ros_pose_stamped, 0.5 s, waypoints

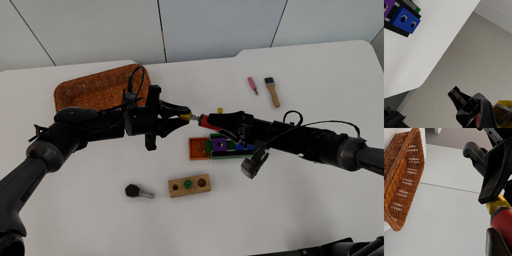R 316 -50 273, 45 88 -13, -6 18 98, 26. L 345 16 268, 16 -91 -38, 59 -22 78, 20. Camera 76 34 846, 38 -6 -92, -14 -99 0
right_pose: {position: {x: 0.3164, y: -0.0501, z: 0.2726}, orientation: {x: 0.128, y: 0.742, z: 0.629, w: 0.195}}
right_gripper: {position: 0.0259}
left_pose: {position: {x: 0.3453, y: 0.0159, z: 0.2685}, orientation: {x: 0.772, y: 0.303, z: -0.112, w: 0.547}}
left_gripper: {position: 0.0195}

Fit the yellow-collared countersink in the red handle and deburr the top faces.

right_pose: {position: {x: 0.3163, y: -0.0501, z: 0.2726}, orientation: {x: 0.128, y: 0.742, z: 0.629, w: 0.195}}
right_gripper: {position: 0.0000}
left_pose: {position: {x: 0.3375, y: 0.0020, z: 0.2691}, orientation: {x: 0.768, y: 0.309, z: -0.115, w: 0.549}}
left_gripper: {position: 0.0000}
